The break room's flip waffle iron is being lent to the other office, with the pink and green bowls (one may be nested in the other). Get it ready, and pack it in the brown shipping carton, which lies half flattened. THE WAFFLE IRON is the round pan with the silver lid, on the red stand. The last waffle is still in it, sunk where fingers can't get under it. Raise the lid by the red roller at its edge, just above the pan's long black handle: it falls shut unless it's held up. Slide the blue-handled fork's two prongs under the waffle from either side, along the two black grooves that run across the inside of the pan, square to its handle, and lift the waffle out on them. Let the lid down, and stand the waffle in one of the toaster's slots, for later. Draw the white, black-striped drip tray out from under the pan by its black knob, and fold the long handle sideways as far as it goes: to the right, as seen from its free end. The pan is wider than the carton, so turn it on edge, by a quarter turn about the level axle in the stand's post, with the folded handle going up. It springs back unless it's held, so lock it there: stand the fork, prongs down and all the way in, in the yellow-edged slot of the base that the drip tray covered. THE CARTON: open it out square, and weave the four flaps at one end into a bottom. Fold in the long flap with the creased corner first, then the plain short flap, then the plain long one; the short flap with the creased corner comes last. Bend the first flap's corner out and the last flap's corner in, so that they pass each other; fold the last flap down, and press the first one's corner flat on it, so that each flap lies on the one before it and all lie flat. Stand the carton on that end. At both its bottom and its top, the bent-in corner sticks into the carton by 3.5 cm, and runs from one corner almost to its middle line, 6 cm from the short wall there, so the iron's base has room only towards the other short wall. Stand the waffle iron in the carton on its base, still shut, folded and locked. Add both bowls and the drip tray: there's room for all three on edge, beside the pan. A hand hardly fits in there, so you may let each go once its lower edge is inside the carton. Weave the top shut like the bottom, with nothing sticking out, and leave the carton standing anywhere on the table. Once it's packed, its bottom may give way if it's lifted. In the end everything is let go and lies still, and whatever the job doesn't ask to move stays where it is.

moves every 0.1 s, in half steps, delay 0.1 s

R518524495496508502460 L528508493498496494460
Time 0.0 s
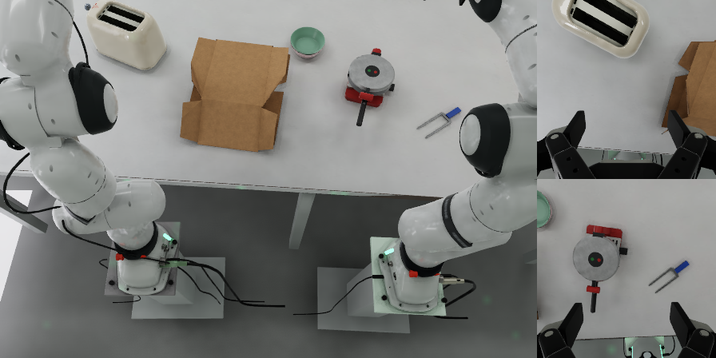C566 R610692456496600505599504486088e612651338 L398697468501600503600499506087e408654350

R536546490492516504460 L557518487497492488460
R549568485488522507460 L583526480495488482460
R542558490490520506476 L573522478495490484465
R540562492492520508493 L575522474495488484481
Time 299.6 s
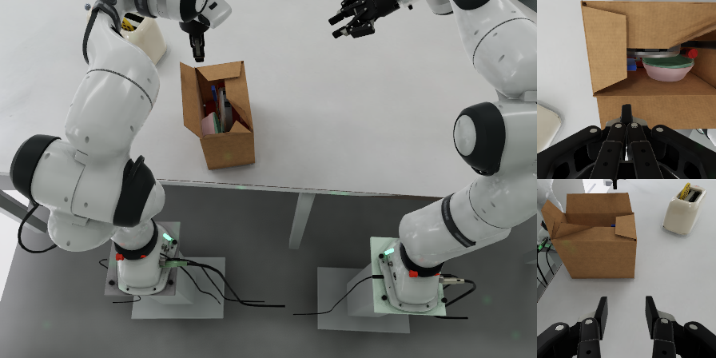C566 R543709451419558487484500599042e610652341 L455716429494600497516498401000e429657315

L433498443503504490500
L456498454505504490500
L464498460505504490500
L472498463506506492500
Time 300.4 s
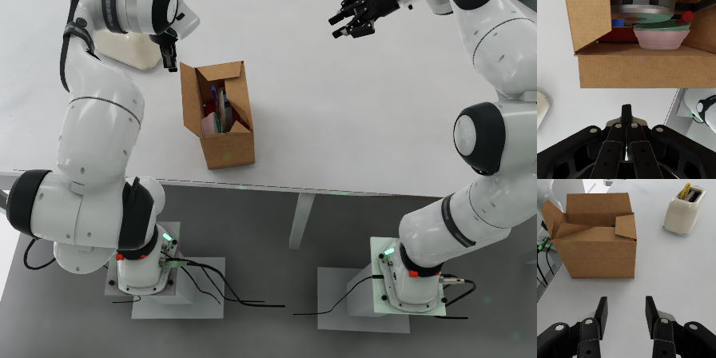C566 R543709451419558487484500599042e610652341 L440716421494600497517498401000e429660305

L485498475504506492500
L485498475504506492500
L485496477504506494500
L487496479506506494500
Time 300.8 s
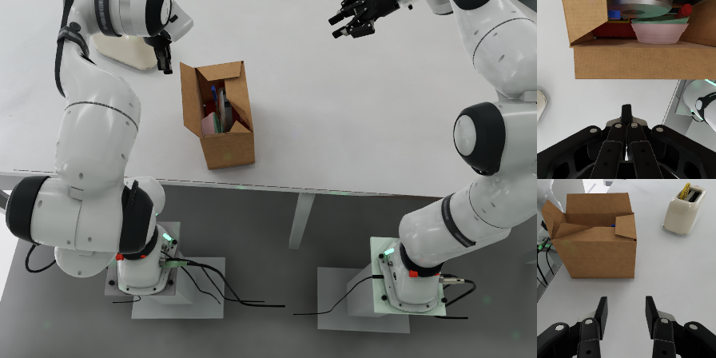C566 R543709451419558487484500599042e610652341 L437716419495600496517497401000e429660303

L491496480506506494500
L495496482506506494500
L499498482506506494500
L499498484506506496500
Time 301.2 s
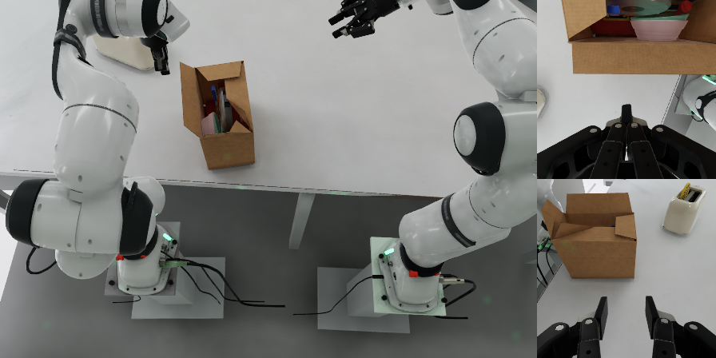C566 R543709451419558487484500599042e610652341 L436716418496600496517497401000e429661302

L501498484506506496500
L501496486506506494500
L499496486506506494500
L499496486506506494500
L499498486506506494500
L501498486506506494500
L501498486506506496500
L501496486506506496500
L501496486506506494500
L499496488506506494500
L499496488506506494500
L499496488506506494500
L501496488506506496500
L501498488506506496500
L501498488504506496500
L501498490504504496500
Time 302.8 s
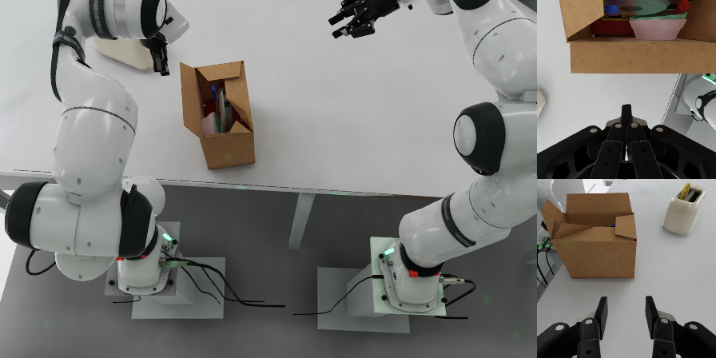C566 R543709451419558487484500599042e610652341 L436716418496600497516498401000e429661301

L502498492504504496500
L502498492504504496500
L502498492504504496500
L506524492504504494500
L510550492506504494500
L514572493506504492500
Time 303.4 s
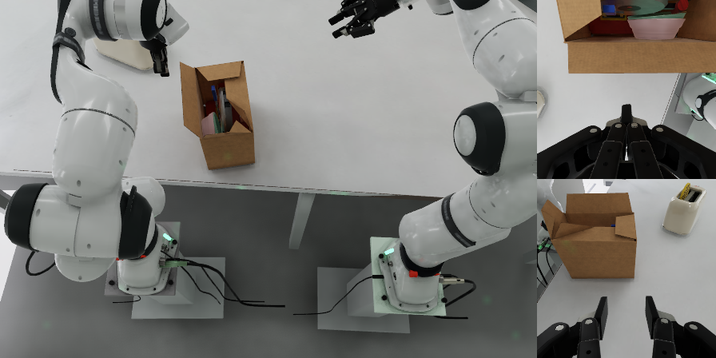C566 R543709451419558487484500599042e610652341 L436717417496600497515497401000e429661301

L518584497508504492500
L522586499507502490500
L524584499508502492500
L536550504508502492500
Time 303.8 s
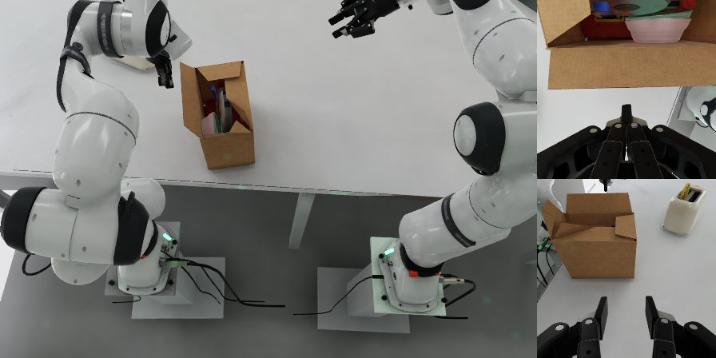C566 R543709451419558487484500599042e610652341 L437729416497600497514497401000e428662299

L550516507508502494500
L561484511508500494500
L567466513508498496500
L573464516508498496500
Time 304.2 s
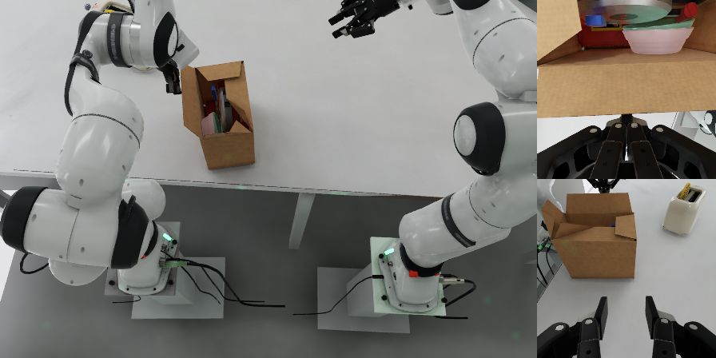C566 R543709451419558487484500599042e610652341 L441733416498600498512498401000e428662298

L577466516504498494500
L581482514502496494500
L585494516500496494500
L583512516498496492500
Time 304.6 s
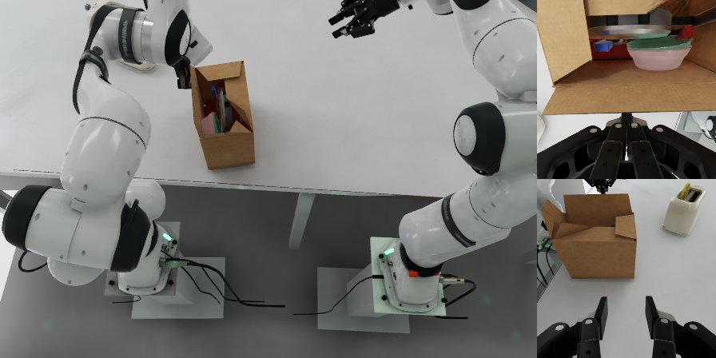C566 R543709451419558487484500599042e610652341 L449729417497600502512502401000e428662298

L583524518496498492500
L575538520497498490500
L567550523497498490500
L557558519497496490500
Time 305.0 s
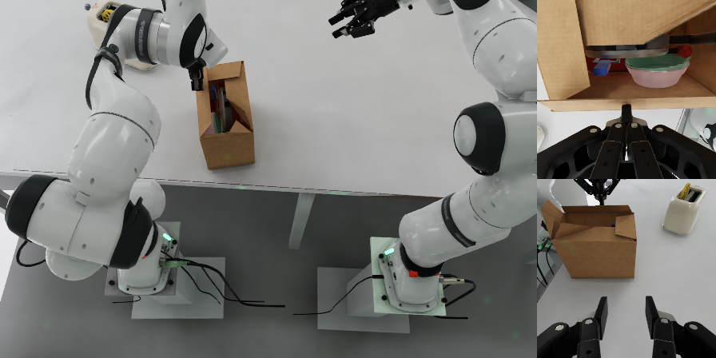C566 R543709451419558487484500599042e610652341 L457732418496600501512501401000e429661301

L549566518499496490500
L539554514499496490500
L533538510499496490500
L526524507499496490500
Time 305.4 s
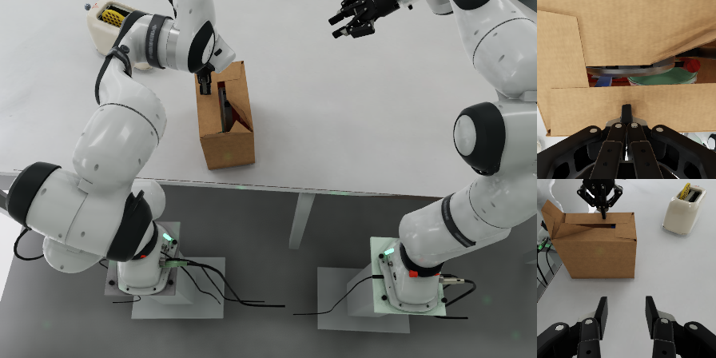C566 R543709451419558487484500599042e610652341 L460738419496600500512501401000e429660304

L526524505500496492500
L526524505500496492500
L526524505500496492500
L524480499500496492500
L522438491500496492500
L521396483500496492500
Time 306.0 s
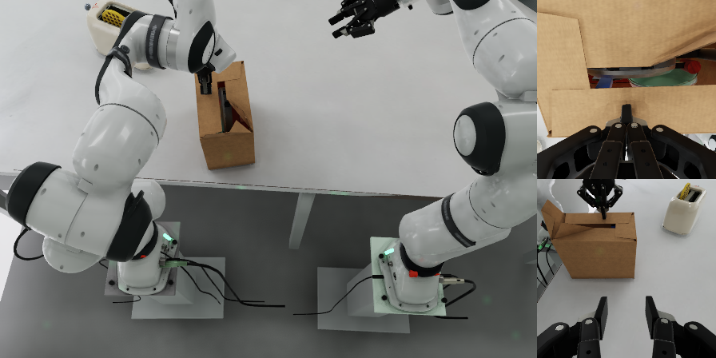C566 R543709451419558487484500599042e610652341 L461738420497600501512501401000e428660304

L517360477500496492500
L514376455500496494500
L515406433
L514442427
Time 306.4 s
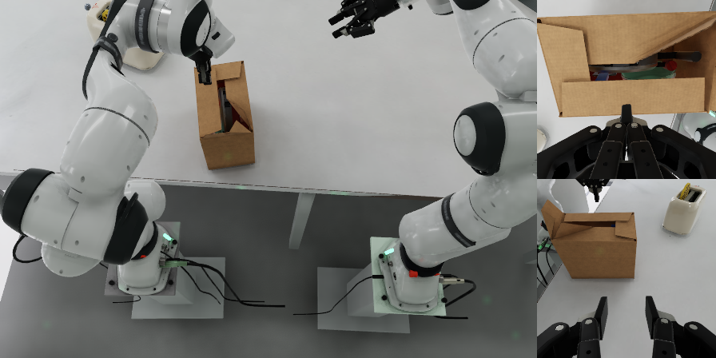C566 R543709451419558487484500599042e610652341 L462722416500600499512500401000e427661301

L516470415
L517484407
L517494403
L517500399502496494500
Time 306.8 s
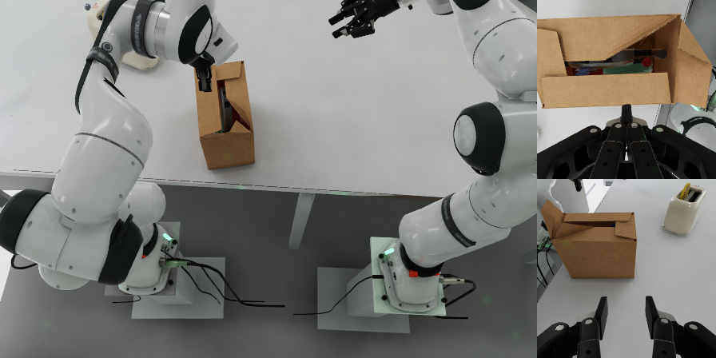C566 R543709451419558487484500599042e610652341 L464716404498600499512499401000e425664293

L519502397504496494500
L519502397504496494500
L519502397504496492500
L519502395502496492500
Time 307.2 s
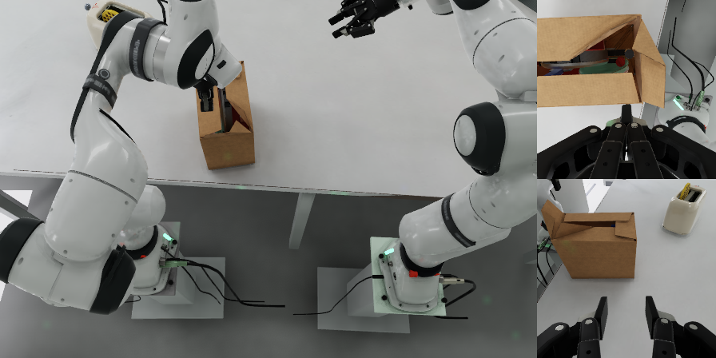C566 R543709451419558487484500599042e610652341 L466716390497600500511500401000e421670283

L519504399502496492500
L521516403502496492500
L525530407502496492500
L521528431502496492500
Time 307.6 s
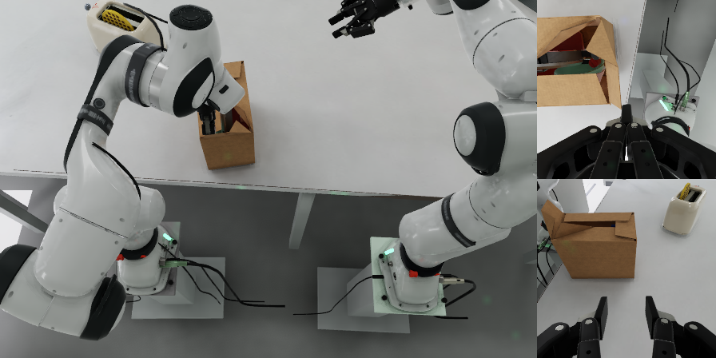C566 R543709451419558487484500599042e610652341 L468716375497600500511500401000e417678274

L520546465502496494500
L520560493502496494500
L525576513500496494500
L527582525502496494500
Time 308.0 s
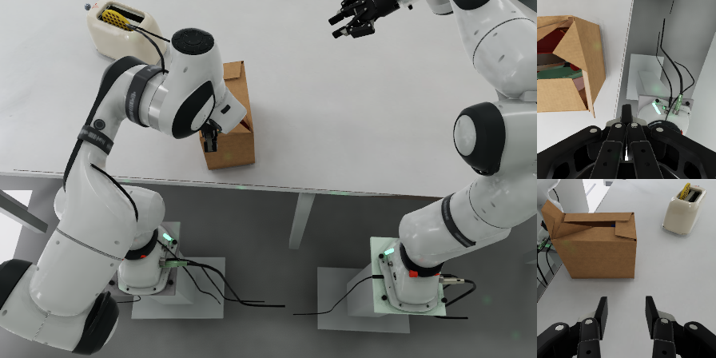C566 R543709451419558487484500599042e610652341 L469722369498600500511500401000e413682270

L522556539502496494500
L517528549502498494500
L515500559500498494500
L513486565500500494500
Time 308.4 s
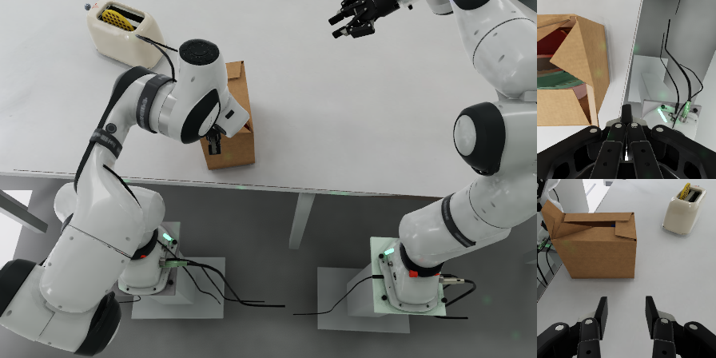C566 R543709451419558487484500599042e610652341 L470730373498600501513501401000e415682270

L508482572
L504482576
L498490576
L494500576
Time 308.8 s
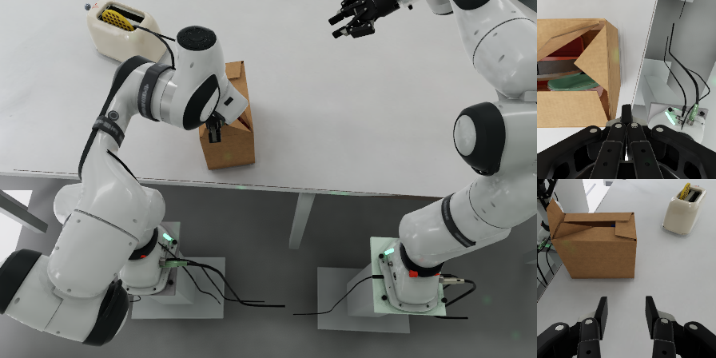C566 R543709451419558487484500599042e610652341 L470729381499600501514501401000e418678274

L492512573
L489524567
L489534557
L486546547
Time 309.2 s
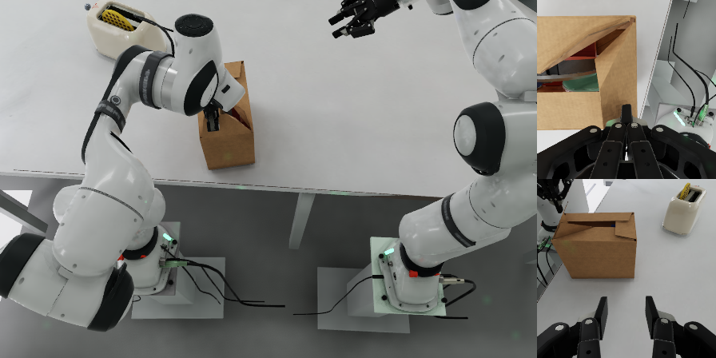C566 R543709451419558487484500599042e610652341 L468732389500600500514500401000e421674279

L486556537
L485562529
L489548521
L495534516
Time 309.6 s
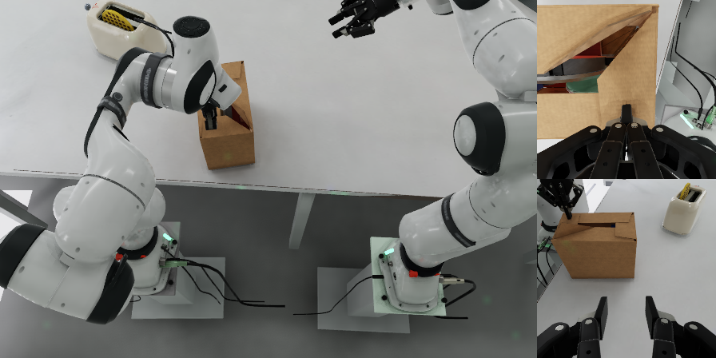C566 R543709451419558487484500599042e610652341 L466738393500600500514500401000e421672282

L499526512
L499526512
L499526512
L499526512
L501494512
L503462512
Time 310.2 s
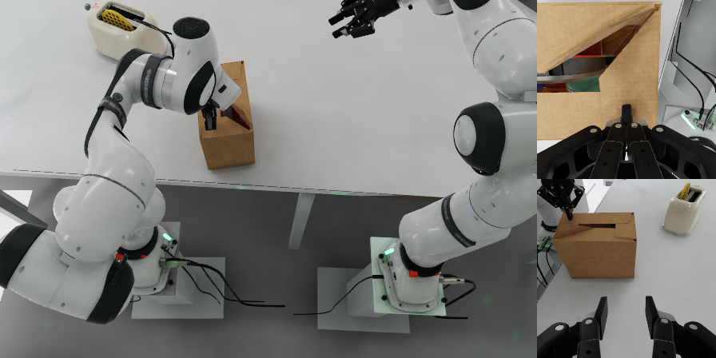C566 R543709451419558487484500599042e610652341 L466738393500600500514500401000e421672282

L505430512
L508402510
L510384505
L510380505
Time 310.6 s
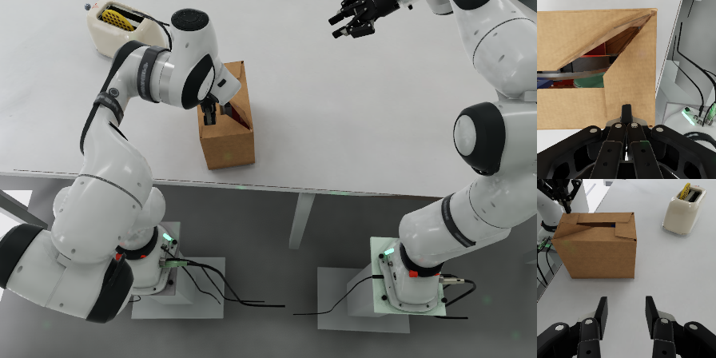C566 R543709451419558487484500599042e610652341 L466730393500600501513501401000e421671282

L508414508
L506448510
L505478512494496500500
L503492512494496500500
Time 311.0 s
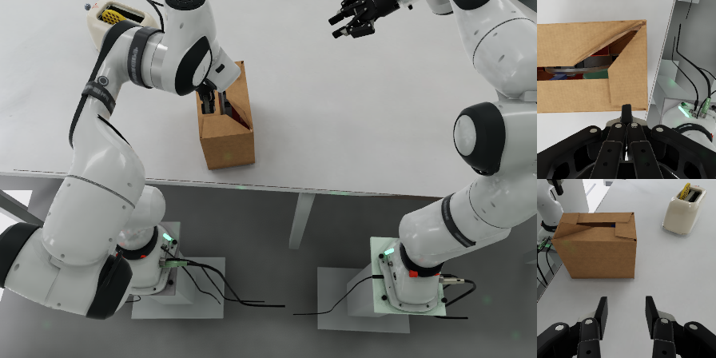C566 R543709451419558487484500599042e610652341 L467718393500600503512503401000e420671283

L503494510494496500500
L503492510
L502490508
L502490508
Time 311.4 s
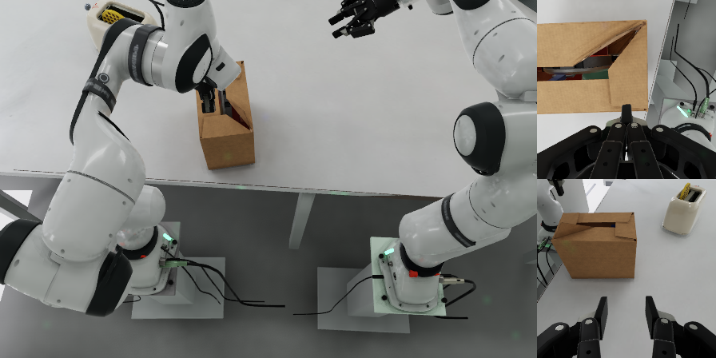C566 R543709451419558487484500599042e610652341 L467719393500600501512501401000e421670284

L502490508
L502490508
L502490508
L502490508
L502490508
L502494506
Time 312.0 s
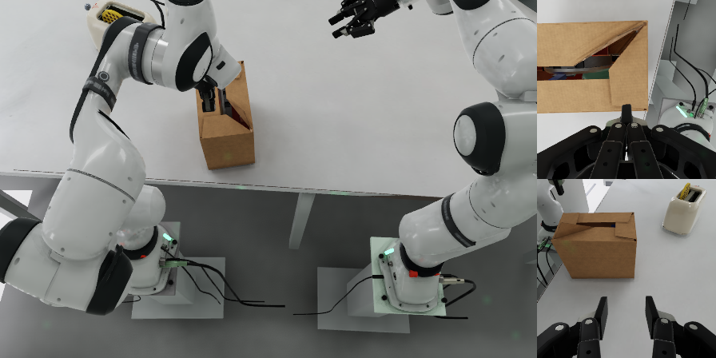C566 R543709451419558487484500599042e610652341 L467718394500600501513501401000e421669284

L500496504
hold
hold
hold
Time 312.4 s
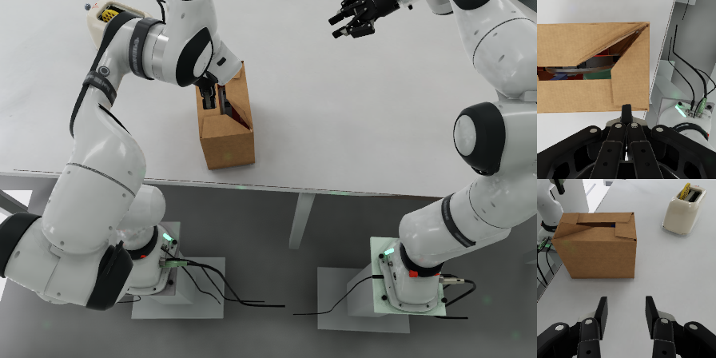C566 R543709451419558487484500599042e610652341 L467717394500600500513500401000e421668286

hold
L528500507
L559500513
L581502520
L599504525
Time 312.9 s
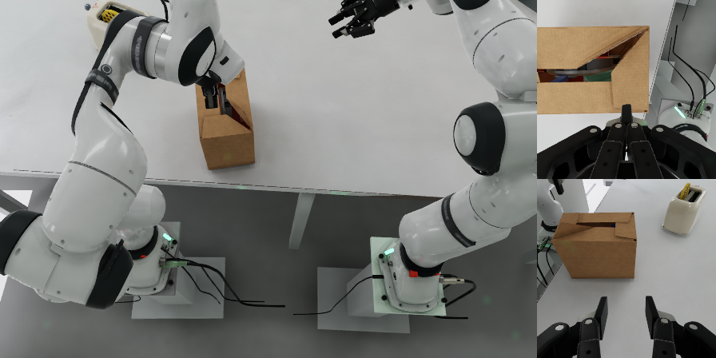C566 R543709451419558487484500599042e610652341 L470717394500600500514500401000e421667288

L610504533
L608504535502502498500
L608512537
L608522537
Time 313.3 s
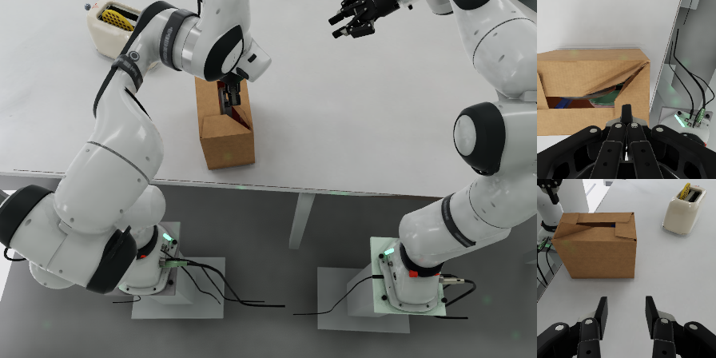C566 R543709451419558487484500599042e610652341 L483717397498600500513501401000e424663295

L586522530
L553540521
L521556517
L499566512
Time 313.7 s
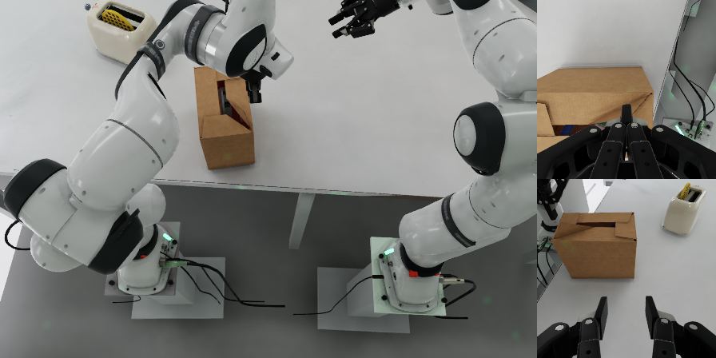C566 R543709451419558487484500599042e610652341 L493720401498600499513500401000e426660302

L484574505
L476558491
L473540479504502496500
L468520470506504496500
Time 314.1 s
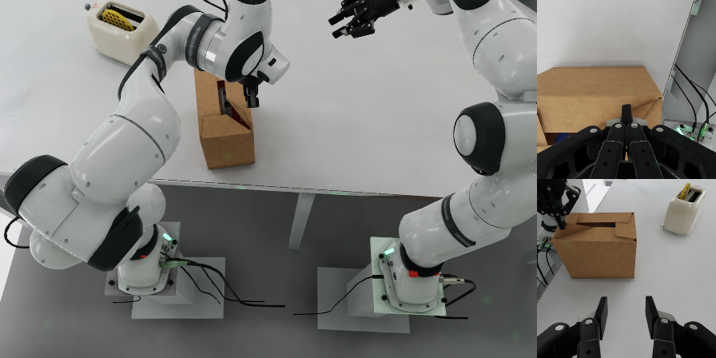C566 R543709451419558487484500599042e610652341 L490728402497600497515498401000e426660303

L464508466508504494500
L462510462508504494500
L460516460508504494500
L464528458506504494500
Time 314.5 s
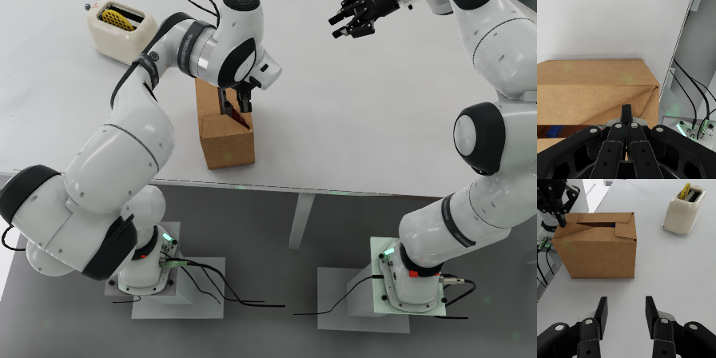C566 R543709451419558487484500599042e610652341 L486729399497600498515499401000e424661299

L466536460506504494500
L474542467504504494500
L483544475504504492500
L491540482506504492500
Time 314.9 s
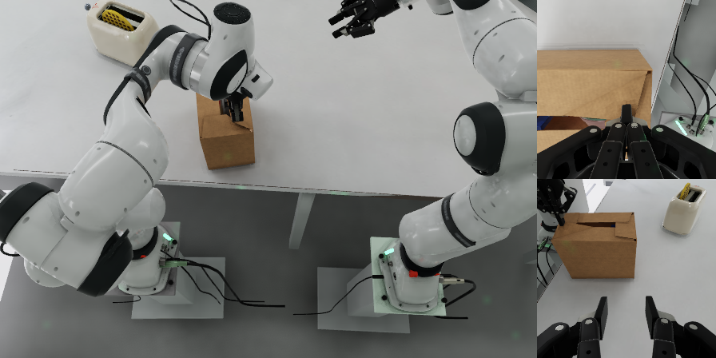C566 R543709451419558487484500599042e610652341 L481733395496600498514499401000e422663294

L497532488506502492500
L500528492506502492500
L500528492506502492500
L500530492506504492500
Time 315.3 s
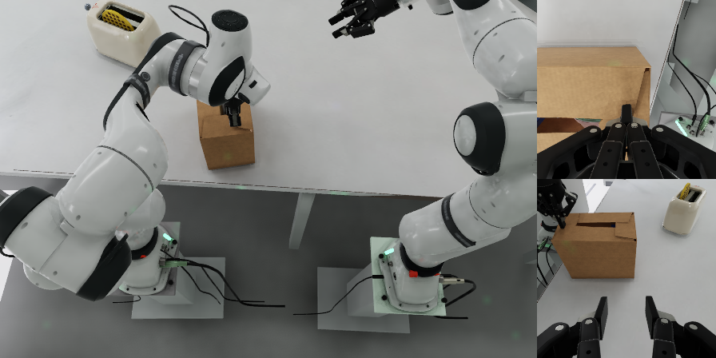C566 R543709451419558487484500599042e610652341 L480736394496600498514498401000e422664292

L500534492508504492500
L500534492508504492500
L500530492508504492500
L500526492506502492500
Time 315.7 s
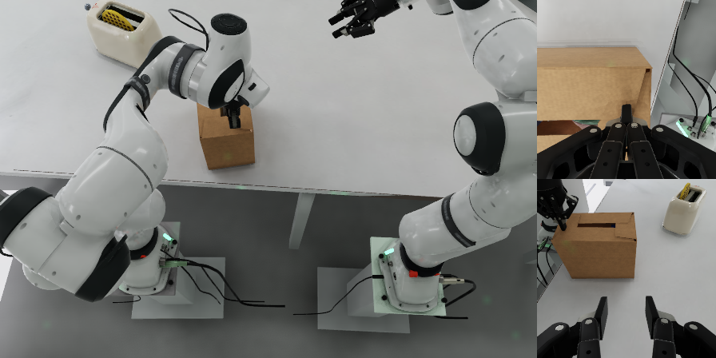C566 R543709451419558487484500599042e610652341 L480738394496600498514499401000e421664292

L500526492506502492500
L500526492504502492500
L500526492504504492500
L500526492504504492500
L500526492504504492500
L500526492504502492500
L500526492504502492500
L500526492504502492500
L500526492504502492500
L500526492504502492500
L500488494504502494500
L500452494504502496500
L482418499502502498500
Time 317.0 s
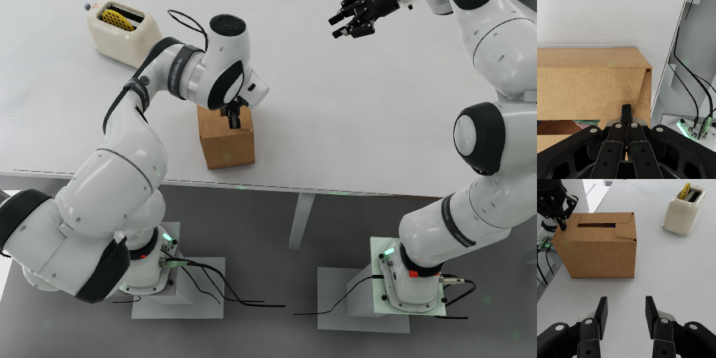C566 R543709451419558487484500599042e610652341 L480737394497600499514499401000e421665291

L464394506
L437410515
L419438520
L409466521
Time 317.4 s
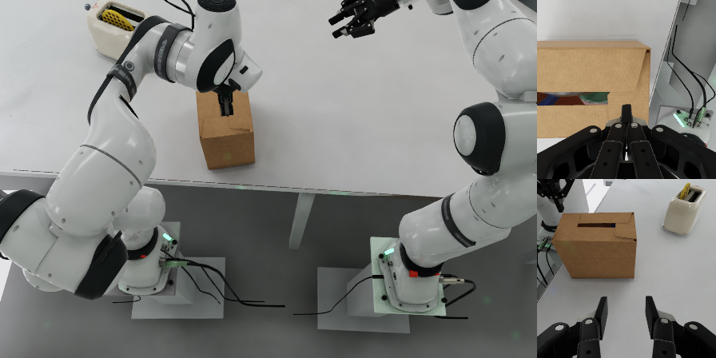C566 R543709451419558487484500599042e610652341 L475724396497600498515499401000e420664292

L432486511
L430492510
L424494510504504502500
L409492513504504502500
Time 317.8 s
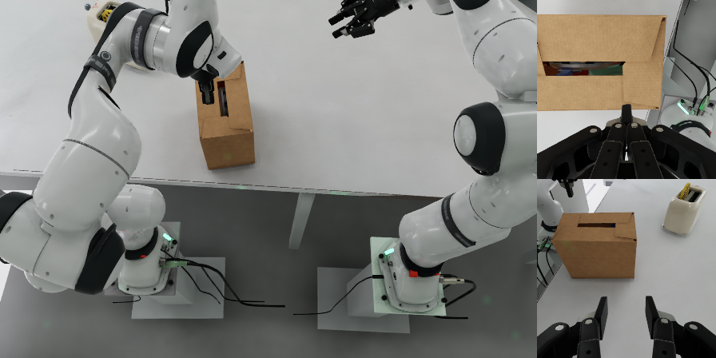C566 R543709451419558487484500599042e610652341 L464720399497600497515498401000e418664292

L428496506504504500500
L426496506504504500500
L422494506504506500500
L410492509506506502500
